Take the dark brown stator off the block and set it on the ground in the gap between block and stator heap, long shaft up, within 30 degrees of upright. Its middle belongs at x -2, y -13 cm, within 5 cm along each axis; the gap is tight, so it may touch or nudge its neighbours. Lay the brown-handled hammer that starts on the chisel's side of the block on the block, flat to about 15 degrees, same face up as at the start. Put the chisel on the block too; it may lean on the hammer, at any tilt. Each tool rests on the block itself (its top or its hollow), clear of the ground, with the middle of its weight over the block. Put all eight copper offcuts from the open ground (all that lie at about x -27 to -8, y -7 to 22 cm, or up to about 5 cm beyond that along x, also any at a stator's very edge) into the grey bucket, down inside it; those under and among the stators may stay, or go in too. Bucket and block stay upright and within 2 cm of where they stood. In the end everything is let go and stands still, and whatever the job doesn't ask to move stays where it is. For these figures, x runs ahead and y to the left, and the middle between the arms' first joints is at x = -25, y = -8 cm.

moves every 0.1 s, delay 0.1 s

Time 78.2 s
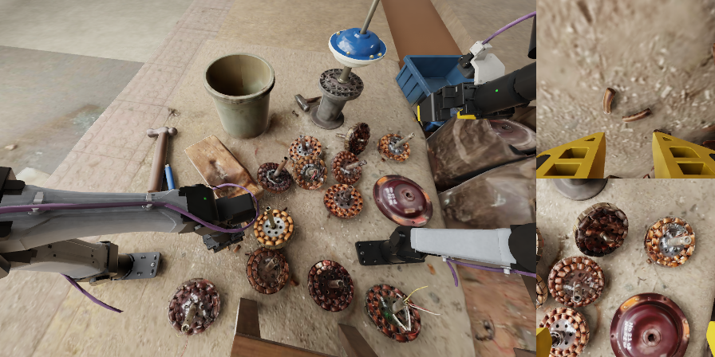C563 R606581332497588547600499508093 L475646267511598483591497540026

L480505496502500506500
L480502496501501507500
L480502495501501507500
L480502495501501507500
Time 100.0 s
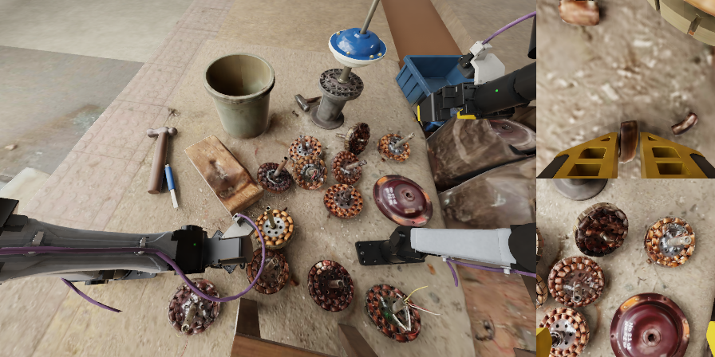C563 R606581332497588547600499508093 L479654265526596515578489438007

L498501500
L498501499
L498501499
L495488505501499500497
L493474511503499500497
L491459530507498499497
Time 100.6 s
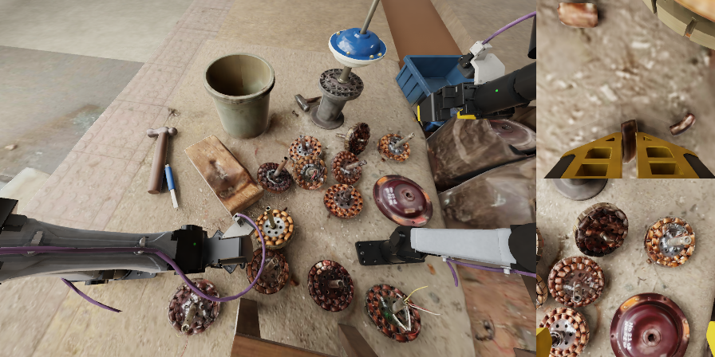C563 R606581332497588547600499508093 L479654265526595515578489438004

L491445547511497497498
L496433557515497494498
L500429560517499492498
L498431559518500493498
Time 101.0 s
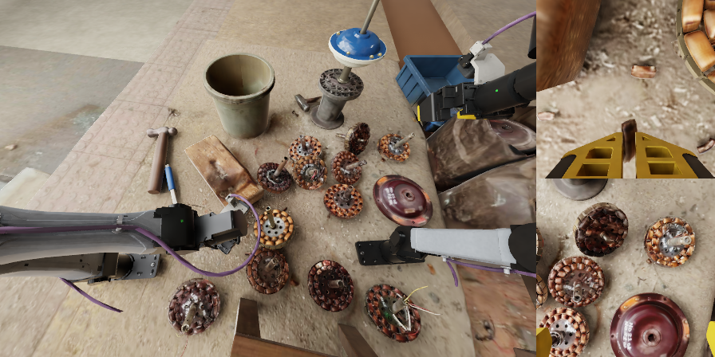C563 R606581332497588547600499508093 L476643279526594524581492442003

L496433559518500495498
L496433559518500495498
L497431559519500494498
L497429559519500493498
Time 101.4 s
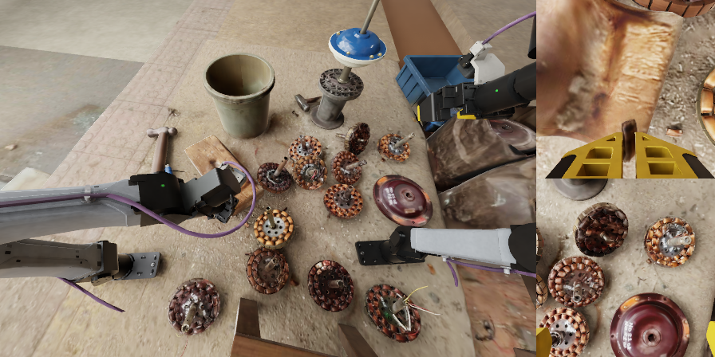C563 R606581332497588547600499508093 L475629299529588538583497444003

L497427559519500493498
L499426559519501492498
L500426559520501492498
L502429559519501492498
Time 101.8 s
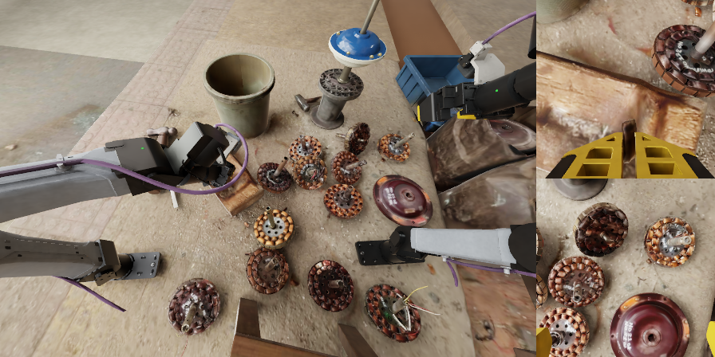C563 R606581332497588547600499508093 L474614319532580551584501446003

L505431560519501492498
L509433562518501491498
L511434562518502490498
L514432561518502490498
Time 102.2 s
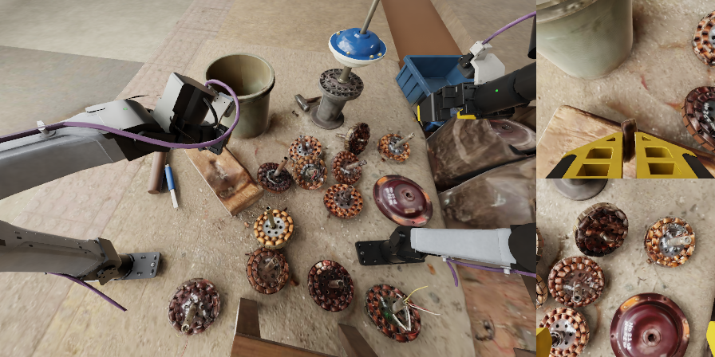C563 R606581332497588547600499508093 L472600339532570564586506450003

L516431560518503489498
L517436552516503490498
L515443544514504490498
L514451539512504491498
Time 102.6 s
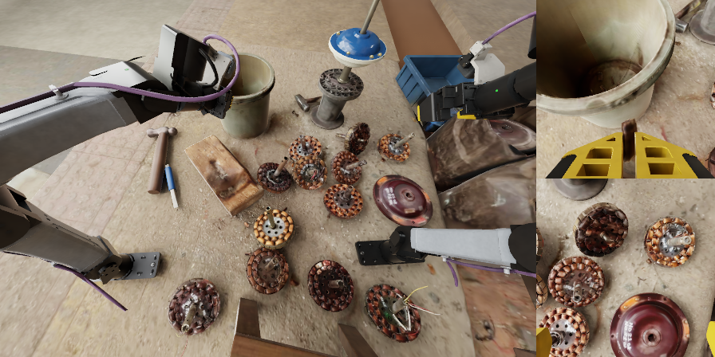C563 R606581332497588547600499508093 L474588359533561572588509453003

L513455539511504491498
L513456539510503491498
L510472537506503492498
L506486533502503494498
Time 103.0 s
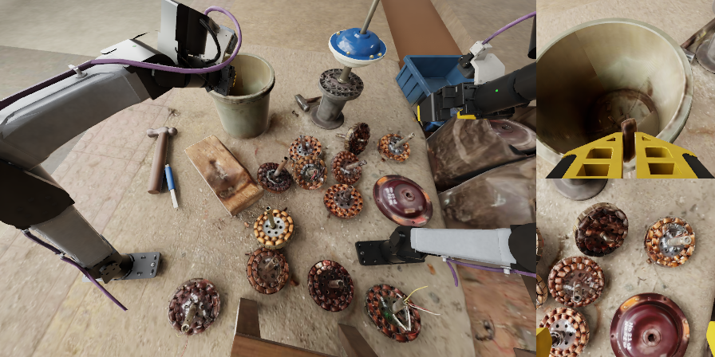C563 R606581332497588547600499508093 L475582371535555576588508454003

L504498527499504495498
L503508523497504496498
L503510517496504497498
L504507513496504497498
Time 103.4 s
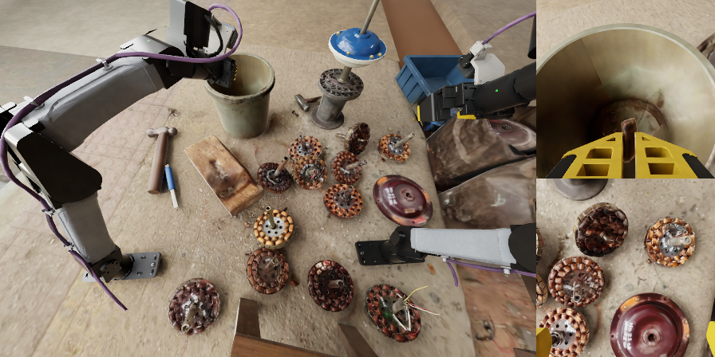C563 R606581332497588547600499508093 L474587384535556575589506455003

L505501510497504496498
L506493505499504496498
L506490504500504496498
L507489503501503495498
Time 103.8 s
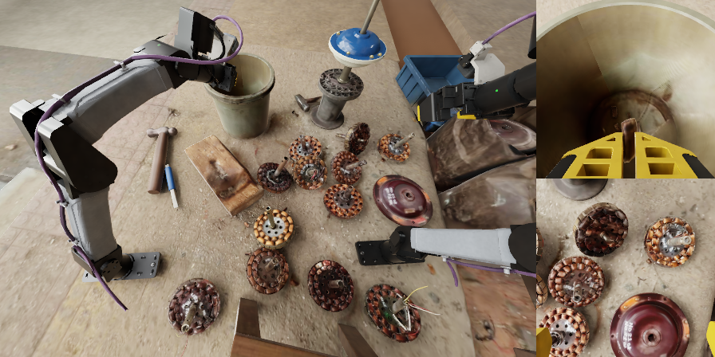C563 R606581332497588547600499508093 L473595389534561571589504454003

L507489504501503495498
L506490504501503496498
L506489504501503496498
L506488504501503496498
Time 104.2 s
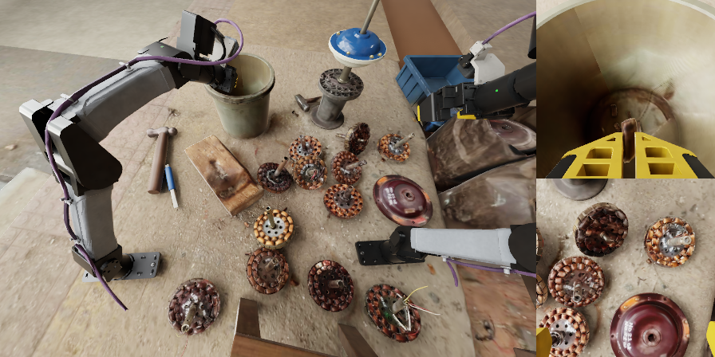C563 R606581332497588547600499508093 L473598390535562570589503454003

L506487503501503496498
L506486502501503496498
L506485500501503496498
L507483499502503496498
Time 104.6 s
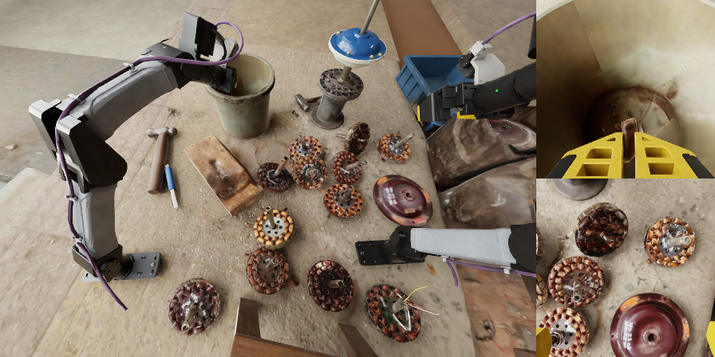C563 R606581332497588547600499508093 L473600392535564569589502454003

L507482498502503496524
L507481499502503496524
L507481499502503496517
L506483499502502496500
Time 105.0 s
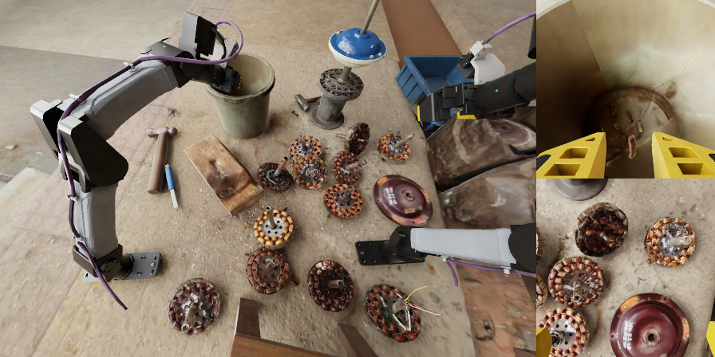C563 R606581332497588547600499508093 L473600392535564568588501453026

L504491498501501497500
L502497498
L501497498
L500498499
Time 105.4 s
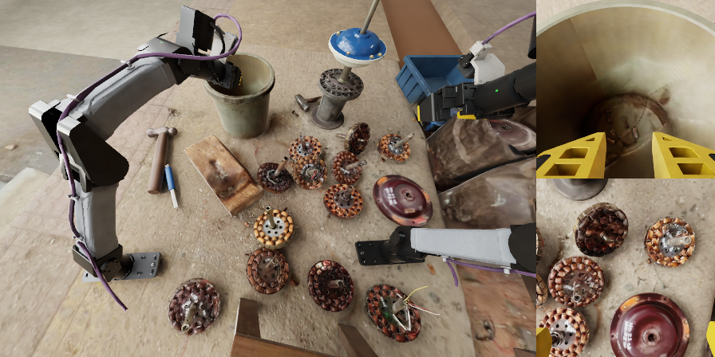C563 R606581332497588547600499508093 L474596392538562569587500451026

L500498499
L500498499
L500498499
L500498499
L500498499
L500497499
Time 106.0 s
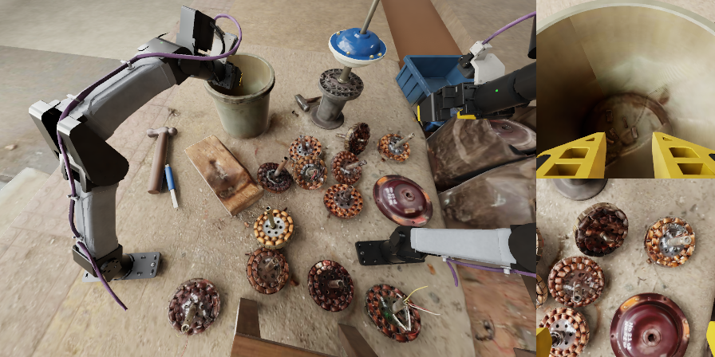C563 R606581332497588547600499508093 L474596392539562568587499451026

L500496499
L500495500
L500495500
L500493500
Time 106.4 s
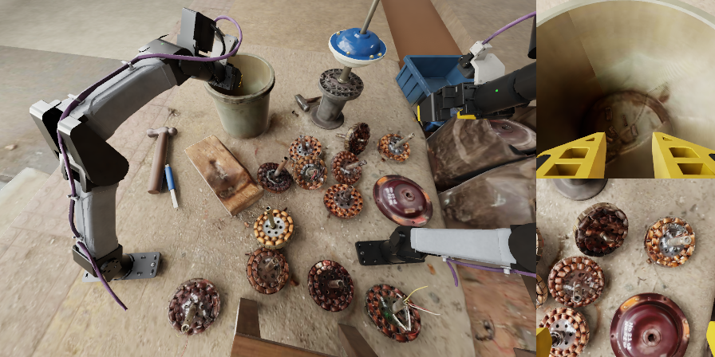C563 R606581332497588547600499508093 L474597392538562568588499452026

L500493500
L500494500
L500494500
L500494500
L500494500
L500494500
L499494500
L499495501
L500496501
hold
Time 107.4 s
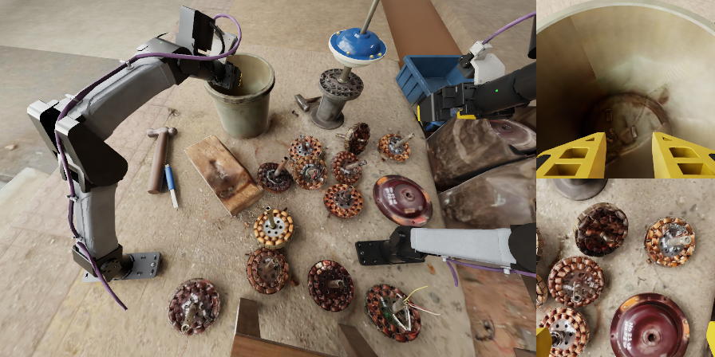C563 R606581332497588547600499508093 L474596392539562569588499452026

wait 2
L498490487498501502500
L497479474496502504500
L494467458492503506500
L493458446490503508500
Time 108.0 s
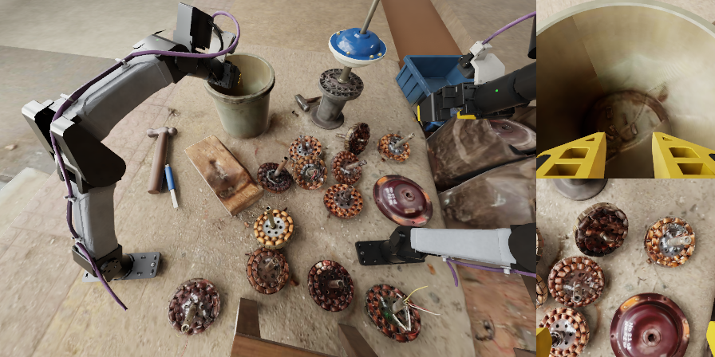C563 R606581332497588547600499508093 L473593389538563568587499452026

L494470439489504509500
L492493436486504511500
L489514439484503512500
L489532446483502513505
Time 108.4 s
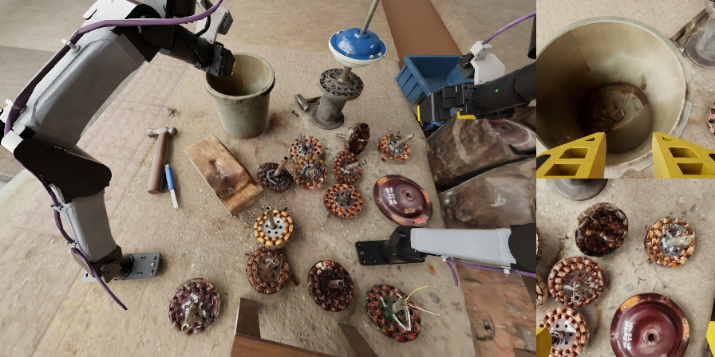C563 R606581332497588547600499508093 L473577376540564565585499448026

L489541450483502512505
L491541451485502511500
L491537452488501509500
L492533453490501508500
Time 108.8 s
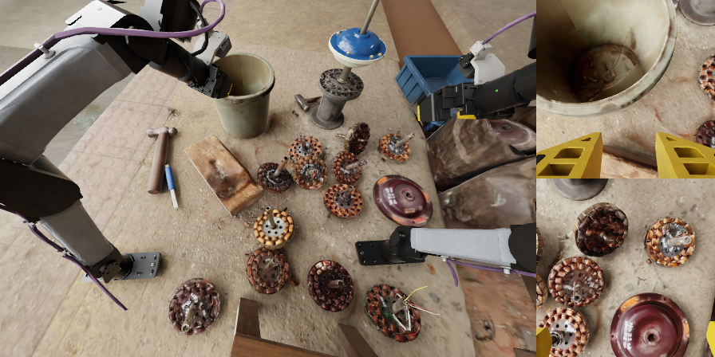C563 R606581332497588547600499508093 L470585359536576554584500445030

L493530457493501506500
L495529461495501505500
L496530464496500504500
L497530465496500504500
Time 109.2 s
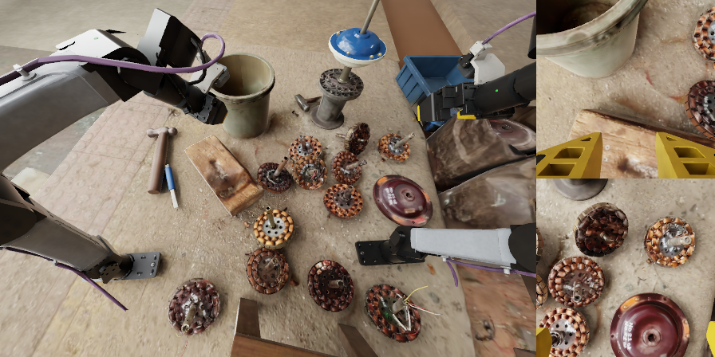C563 R606581332497588547600499508093 L467593344533582547582500443030

L497531466496500504500
L496531465497500504500
L496532466497500504500
L495532465497499503500
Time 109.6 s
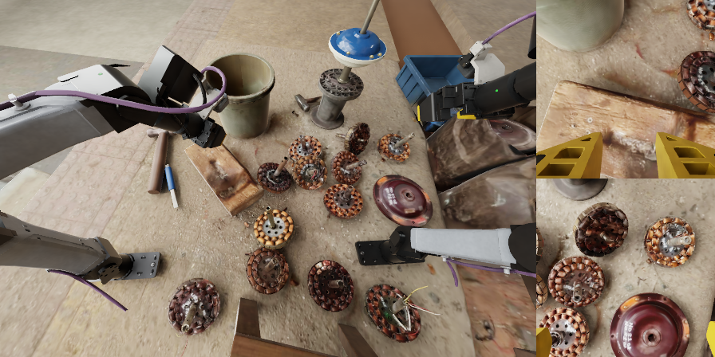C563 R606581332497588547600499508093 L466601332531585543581500442030

L496532466497499503500
L495533466497499504500
L495533467497499504500
L494534466497499504500
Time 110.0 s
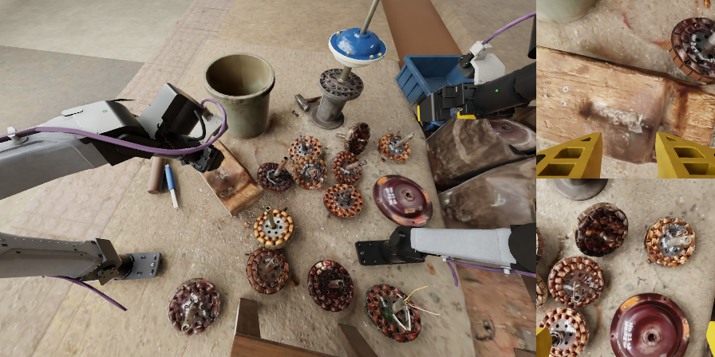C563 R606581332497588547600499508093 L465609320531586540580499440030

L493534466497499504500
L493534466497499504500
L493534466497499504500
L493535467497498504500
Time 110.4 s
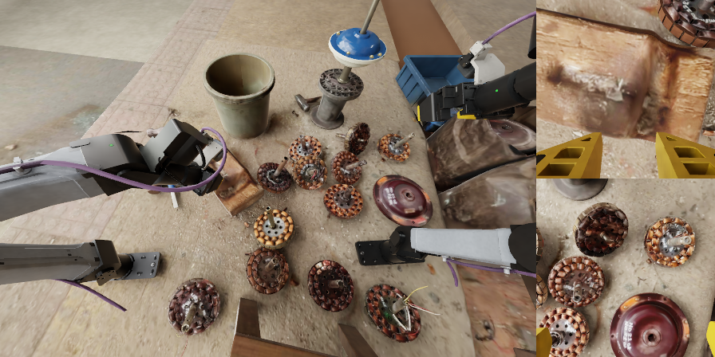C563 R606581332497588547600499508093 L464618309530588538579498439030

L492536467498498505500
L492536467498498505500
L491536468498498505500
L491536470498498505500
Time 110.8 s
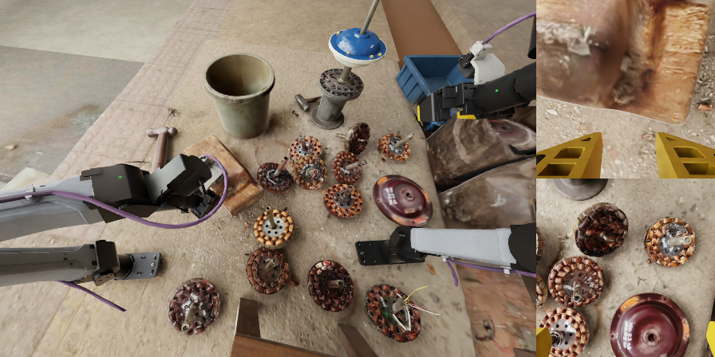C563 R606581332497588547600499508093 L463627297530589535578498438030

L491535473498497505500
L492533477498497504500
L492528481499497504500
L492521489500498504500
